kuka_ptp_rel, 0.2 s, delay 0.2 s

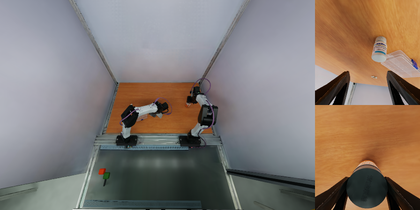R joints -7 99 70 -38 -1 1, 395 -353 100, 38 -3 -92, -14 -99 -2, 50. L joints -55 112 84 -64 -30 60, 267 59 96, 38 31 -87, -85 48 -21, 55. Camera -162 6 967, 50 0 -86, 0 -100 0

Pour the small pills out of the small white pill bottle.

R: PTP_REL {A1 0.00, A2 -0.03, A3 -0.09, A4 0.05, A5 -0.01, A6 0.01}
R: GRIP(7.8)
L: PTP_REL {A1 -0.03, A2 1.09, A3 -0.02, A4 0.25, A5 -0.11, A6 0.04}
L: GRIP(54.3)
